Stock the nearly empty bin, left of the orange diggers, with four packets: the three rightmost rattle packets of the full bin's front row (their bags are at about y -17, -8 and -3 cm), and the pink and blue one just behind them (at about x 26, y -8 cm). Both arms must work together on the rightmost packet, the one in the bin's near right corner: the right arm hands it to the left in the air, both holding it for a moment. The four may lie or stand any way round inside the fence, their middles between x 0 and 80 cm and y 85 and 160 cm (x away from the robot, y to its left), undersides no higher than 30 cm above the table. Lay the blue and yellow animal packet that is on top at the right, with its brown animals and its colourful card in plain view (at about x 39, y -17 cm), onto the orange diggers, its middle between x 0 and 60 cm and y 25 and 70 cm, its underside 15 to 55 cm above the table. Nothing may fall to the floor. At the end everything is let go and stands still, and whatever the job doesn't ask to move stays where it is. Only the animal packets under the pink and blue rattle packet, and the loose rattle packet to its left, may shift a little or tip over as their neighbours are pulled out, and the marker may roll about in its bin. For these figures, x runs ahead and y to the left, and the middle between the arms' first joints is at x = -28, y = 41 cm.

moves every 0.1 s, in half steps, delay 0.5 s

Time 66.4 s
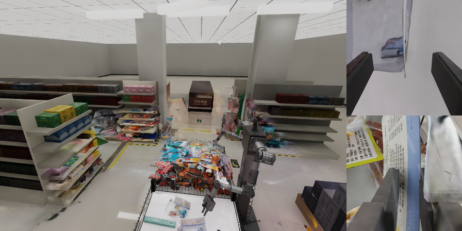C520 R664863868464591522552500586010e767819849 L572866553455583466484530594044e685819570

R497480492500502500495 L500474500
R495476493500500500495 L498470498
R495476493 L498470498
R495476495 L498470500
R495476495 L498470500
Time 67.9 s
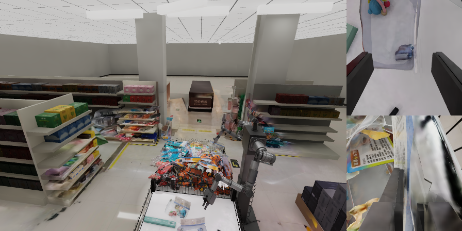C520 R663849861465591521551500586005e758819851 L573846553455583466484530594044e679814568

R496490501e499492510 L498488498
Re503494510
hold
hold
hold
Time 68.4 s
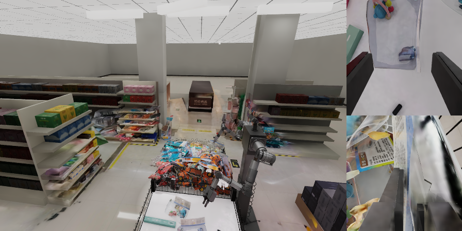C520 R662843860465591521551500586005e755818853 L573838553455583466484530594044e677813567

R493490491498496502496e494500501
R472458472497482507496e472498504
R448418451496462513496e443492510
R434382435495446521496e421486514
R437354426500436524496e407478516
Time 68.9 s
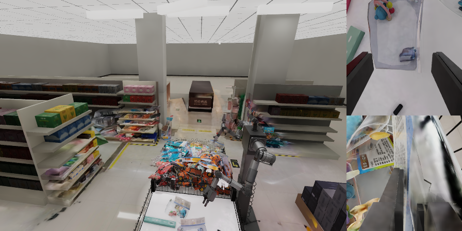C520 R662842861464591521551500586005e753817854 L572838553455582466484530594044e676812567

R448342423506432529496e399468517
R463342429511432533497e405464516
R485362440515440530497e417460514
R496392456514454526497e437466511
R498434474511472517497e461476508
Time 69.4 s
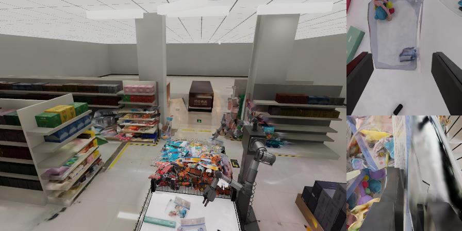C520 R651820845449586500511507599005e740814856 L572838553455582466484530594044e676812567

R499472492503490506497e482488505
R500494500
hold
hold
hold
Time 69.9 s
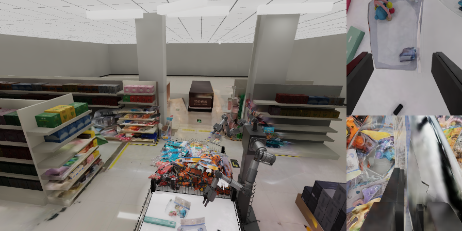C520 R646789830435573479462493592004e722807859 L572838553455582466484530594044e676812567

R491498493500498502497e495502497
R468496472501490508497e486506486
R439492444502478516497e471512470
R415486415505468521497e457516456
R397482390508462527497e443516444
R385474365509458533497e438516432
R387468347511456537497e434512425
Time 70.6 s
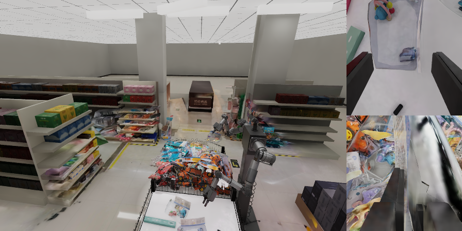C520 R642787827433570476456489589004e717807856 L572838553455582466484530594044e676812567

R391464332516456542497e434508419
R403462322520458543497e435504416
R419458320520462543497e440496418
R434456322520466543497e446494421
R452462339520472540497e453490430
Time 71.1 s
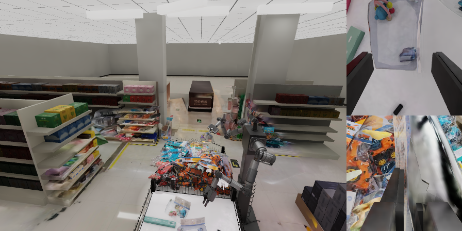C520 R616781799427554458436467569004e706810843 L572838553455582466484530594044e676812567

R468466363517476534497e463490441
R483476395514482524497e473490453
R493486438508490515497e484494474
R499494476503496506497e495498491
R499500494
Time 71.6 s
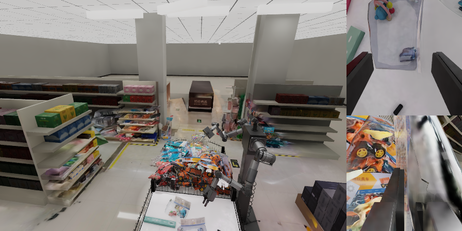C520 R594770755425533443441429537004e692810825 L572838553455582466484530594044e676812567

hold
hold
hold
L481484553502514502500e486498512
L444434684508552503500e442486545
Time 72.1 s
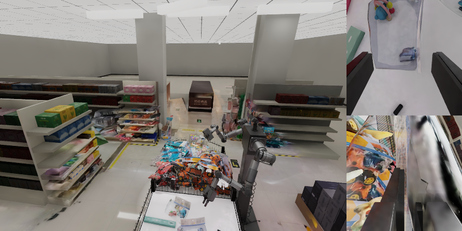C520 R592767740426528438447419527004e687809817 L572838553455582466484530594044e674812569

L425366818507592507500e397464582
L455400715503560510500e430472559
L482376721500566514500e428460563
L509342782492592515500e411440582
L507390675496554515500e441458555
L509434590497528510500e470474529
L509470547499516504500e484486514
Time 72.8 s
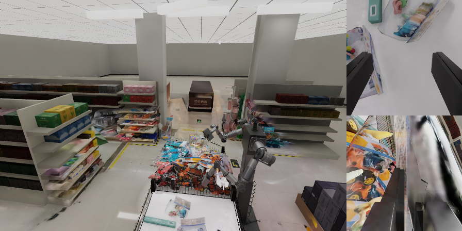C520 R592767740426528438447419527004e687809817 L561819597442581493526527593044e662807578

L500486516
hold
hold
hold
L502484544498514502500e488490516
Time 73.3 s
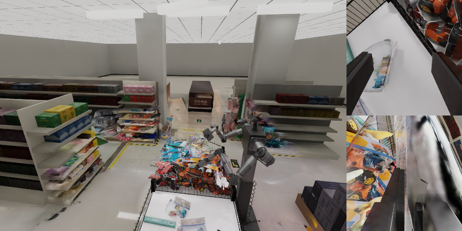C520 R592767740426528438447419527004e687809817 L564796638437576518562535570044e650799590

L511438658496548513500e462464556
L541382779492586525500e436430600
L535414687495556519500e456448571
L570396702494562525500e459432581
L632366782483596539500e450398614
L596404684490560528500e469426579
L587430629491544524500e483438561
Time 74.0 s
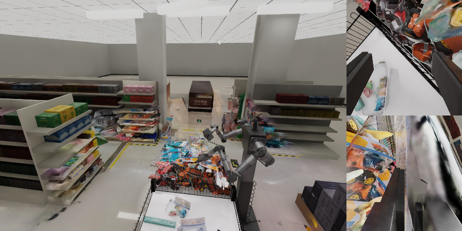C520 R592767740426528438447419527004e687809817 L568785669440572536579544543044e644792599

L590444618489546522500e486444555
L549466560496522511500e494468531
L508490511
hold
hold
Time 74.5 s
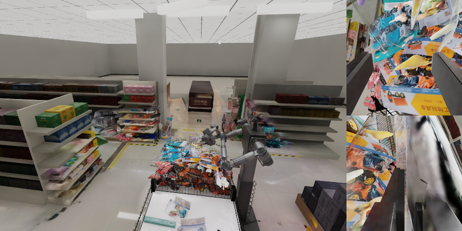C520 R592767740426528438447419527004e687809817 L591762717452563561576565492044e634775619

hold
hold
R505492493
R510484484
R511478480
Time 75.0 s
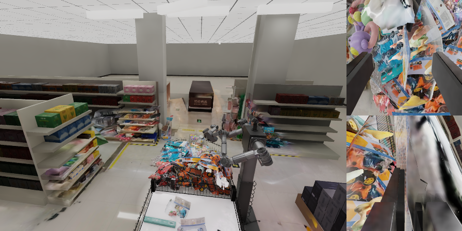C520 R592767740426528438447419527004e687808817 L597757726456562565571569483044e633769624

R512478482
R508486489
R508486487
R510482482e492498471
R511480480e491496467
R513480480
R508486487
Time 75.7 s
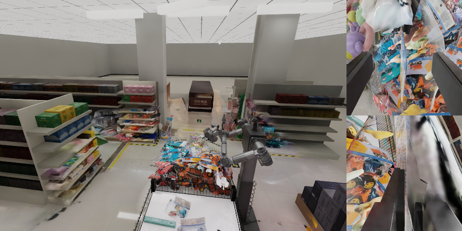C520 R594762737426528438447420527004e684807814 L597757726456562565571569483044e633769624

R503492493 L500500500500500500460
L500500500500500500460
L502500500500500500476
L500500500500500500495
hold
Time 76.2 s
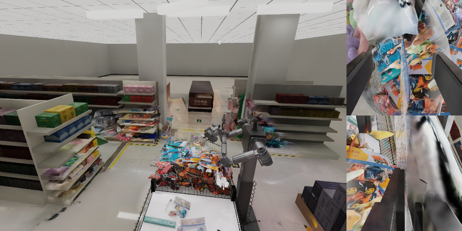C520 R596759732426528438447420527004e683805810 L597757726456562565571569483044e633769624

hold
hold
hold
hold
hold
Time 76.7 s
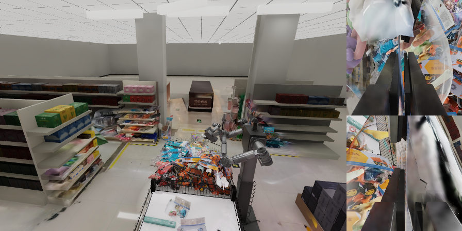C520 R596759732426528438447420528004e682805809 L597757726456562565571569483002e633769624

hold
hold
hold
R500500502500500500538
R500500500500500500538
R500500500498502498520
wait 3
R509498507
R518494516
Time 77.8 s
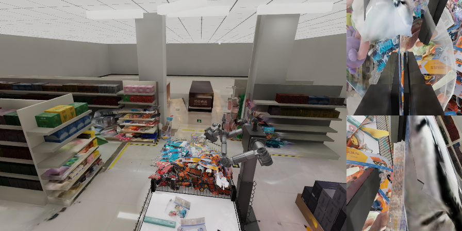C520 R596758732426528439448419526041e682805809 L597757726456562564571568483001e633769624

R519492517e505506495
R516494516e507506491
R512496510
R507490507500500500486
R505484505500500500486
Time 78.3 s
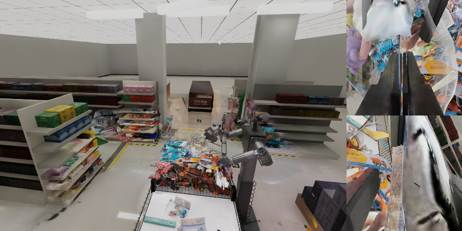C520 R599757734426527439448419527041e682805809 L597757726456562564571568483001e633769624

R505482503500500500495
R502484502
R502486502e495498482
R503488504e497500478
R504488499
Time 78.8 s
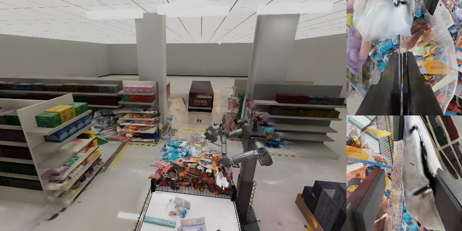C520 R601755736426528439448419527029e683805809 L597757726456562564571568483001e633769624

R504488499
R502490502
R502492502
R502492502
R502492502e499500482
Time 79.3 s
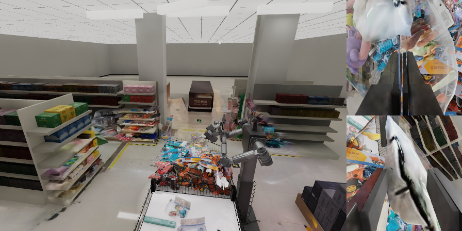C520 R602752737426528438447419527028e681803807 L597757726456562564571568483001e633769624

R502494502e501502478
R502494498
R500494500
R502496502
R502496502
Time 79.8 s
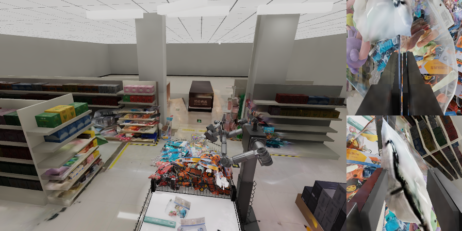C520 R602749738426528439448419527028e680802806 L597757726456562564571568483001e633769624

R500496500e500500484
R500494500e501500480
R502494500
R502494500
R502494500
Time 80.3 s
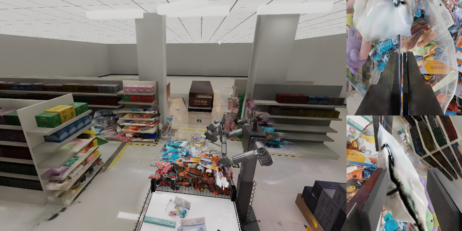C520 R603749738426528439447419527028e679802804 L597757726456562564571568483001e633769624

R502494502
hold
Re504504483
Re504504483
R501500496
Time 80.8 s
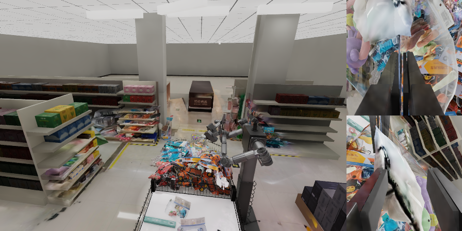C520 R603748738426528438447419527028e679802801 L597757726456562564571568483001e633769624

hold
hold
hold
L472498472497492505499e498500484
L397488390490470516499e488488447
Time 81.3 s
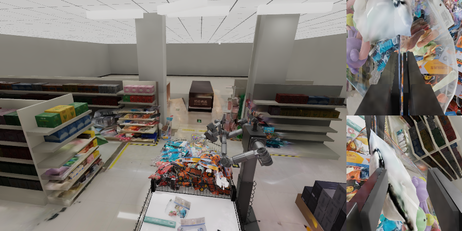C520 R603746738426527438448419527028e679801800 L597757726456562564571568483001e633769623

L322464279480444527499e481472400
L289428175473420534499e482452361
L381446291483450521499e491466412
L408426255483446521499e498460403
L437440315488458516499e500472429
L452414252487446520499e509460408
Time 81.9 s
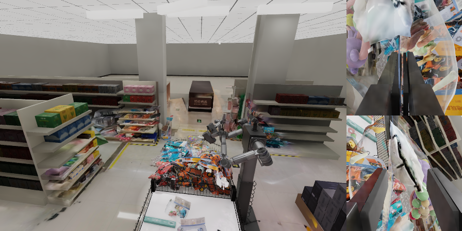C520 R603746738426527438448419527028e679801800 L577754702437561548566575492001e632767615

L469376165480424527499e519446380
L493416285490452516499e515462421
L515436340494464511499e515470439
L520442358494466511499e515476449
L511468426497484507499e510486472
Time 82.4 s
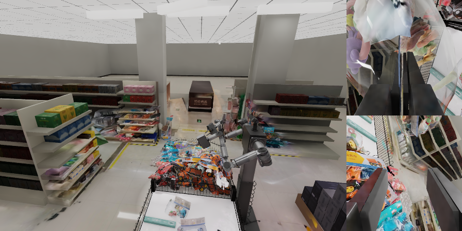C520 R603746738426527438448419527028e679801799 L551736639413549498549587508001e630757590

L502492486
hold
hold
hold
L494522489497498494499e502506498
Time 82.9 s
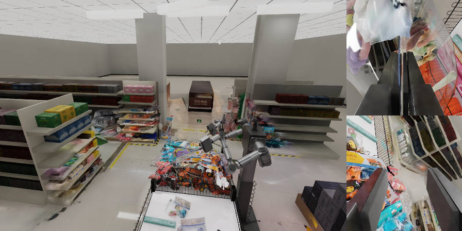C520 R603746738426527438448419527028e679801799 L552718593415537463533593518001e634750573

L483582456492492475499e507524491
L477662412485486452499e514546482
L486732375480482432499e524566472
L518782344480480416499e534578467
L563806325484480403499e541584464
L551682394492488443499e527550478
L580672395494488444499e531548475
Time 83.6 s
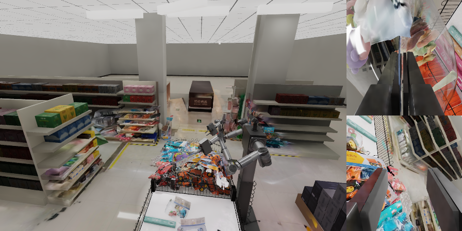C520 R603746738426527438448419527028e679801799 L549734584424549457548587513001e636755571

L638730355496484418499e546562467
L601652402498488448499e533542477
L609624417499488454499e531538479
L649642399503488437499e539542476
L650626407504486443499e539538476
